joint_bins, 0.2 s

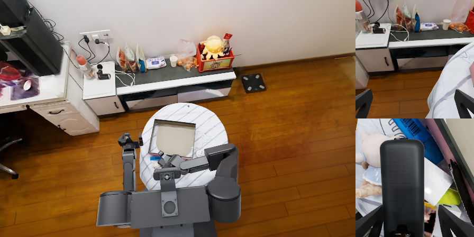R joints -40 21 97 -118 -45 -53 73, 228 7 53, 7 22 -97, 72 -69 -10, 65. L joints -5 -5 1 104 4 0 -31, 439 236 103, 93 2 -37, 1 -100 -3, 99. Camera -14 -35 1238, 43 -3 -90, -8 -100 -1

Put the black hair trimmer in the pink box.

126 128 129 128 124 127 126 166 128 128 128 128 128 128 128 253
